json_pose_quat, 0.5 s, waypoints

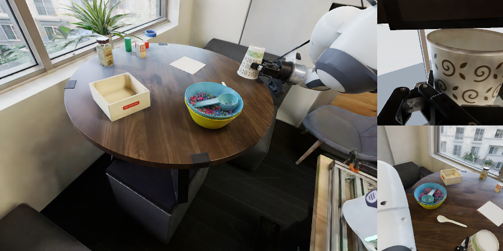R 557 -253 85, 87 47 13, -49 87 10, 75. Camera 418 512 397, 31 -65 -69, -85 -52 11
{"arm": {"position": [0.557, -0.253, 0.085], "rotation": [0.720, -0.130, 0.645, 0.222], "gripper": 0.075}}

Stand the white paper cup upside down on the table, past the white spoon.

{"arm": {"position": [0.582, -0.273, 0.067], "rotation": [0.706, -0.198, 0.642, 0.226]}}
